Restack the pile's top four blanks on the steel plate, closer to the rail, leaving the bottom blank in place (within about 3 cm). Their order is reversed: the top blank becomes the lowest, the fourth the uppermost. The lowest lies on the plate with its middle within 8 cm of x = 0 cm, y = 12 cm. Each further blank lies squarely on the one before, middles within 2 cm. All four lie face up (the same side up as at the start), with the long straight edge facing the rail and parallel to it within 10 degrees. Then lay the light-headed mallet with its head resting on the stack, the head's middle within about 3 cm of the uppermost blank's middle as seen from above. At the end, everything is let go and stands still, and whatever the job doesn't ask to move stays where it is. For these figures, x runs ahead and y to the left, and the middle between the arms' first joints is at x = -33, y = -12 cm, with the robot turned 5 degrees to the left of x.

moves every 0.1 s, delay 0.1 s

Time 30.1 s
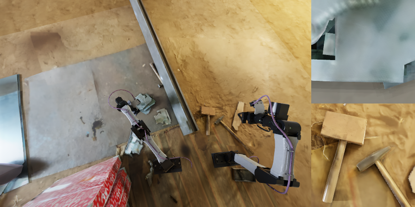C573 R639697297495589545600500510090 L454789329537589527572491431088

L494494501502500502500
L495495501
L497498501
L498500502
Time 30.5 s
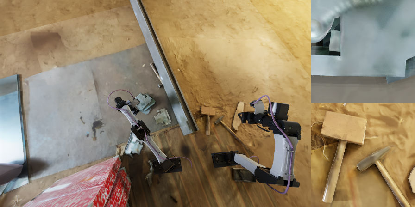C573 R639697297495589545600500510090 L453787329535589528572493431088

L500503501
L500503501
L500503501
L500503500
L501503500
L501503500
L501503500
L502503499
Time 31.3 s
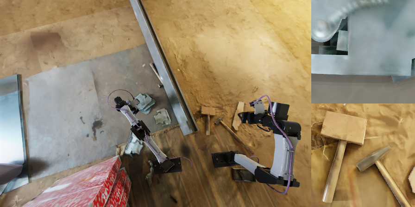C573 R639697297495589545600500510090 L452786330535589529572495431088

L502503498
L503508501500500498500
L503512503501499498500
L504515505502499497500
L505518505503499496500
L507520504502499495500
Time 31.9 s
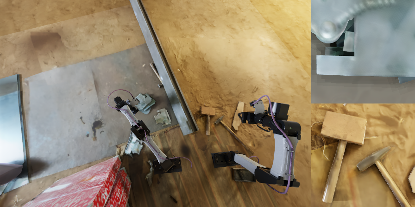C573 R639697297495589545600500510090 L451786331533589531572498430088

L507520501501499495500
L508520501500499495500
L509521501499499495500
L511523501498499495500
